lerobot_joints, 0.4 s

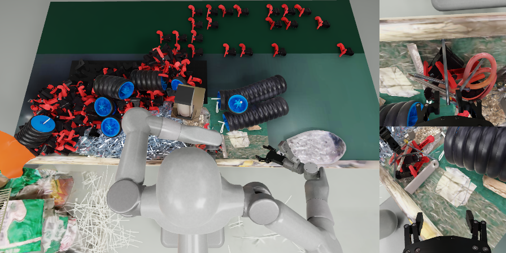R joints -57 55 28 -89 40 -9 60, 244 -386 131, 48 68 -56, 75 -65 -15, 71. L joints -81 -4 114 -91 13 10 -60, 287 -119 110, 12 -13 -98, 1 99 -13, 26. Camera 31 0 1281, 30 2 -95, 1 -100 -1
{"right_j1.pos": -56.9, "right_j2.pos": 55.1, "right_j3.pos": 27.5, "right_j4.pos": -89.4, "right_j5.pos": 40.5, "right_j6.pos": -9.4, "right_j7.pos": 60.2, "right_grip.pos": 100, "left_j1.pos": -80.9, "left_j2.pos": -4.0, "left_j3.pos": 114.0, "left_j4.pos": -91.2, "left_j5.pos": 13.5, "left_j6.pos": 10.1, "left_j7.pos": -60.0, "left_grip.pos": 37}

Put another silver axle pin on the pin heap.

{"right_j1.pos": -56.9, "right_j2.pos": 55.1, "right_j3.pos": 27.5, "right_j4.pos": -89.4, "right_j5.pos": 40.5, "right_j6.pos": -9.4, "right_j7.pos": 60.2, "right_grip.pos": 100, "left_j1.pos": -79.7, "left_j2.pos": -3.9, "left_j3.pos": 113.3, "left_j4.pos": -90.7, "left_j5.pos": 14.9, "left_j6.pos": 9.8, "left_j7.pos": -60.8, "left_grip.pos": 0}
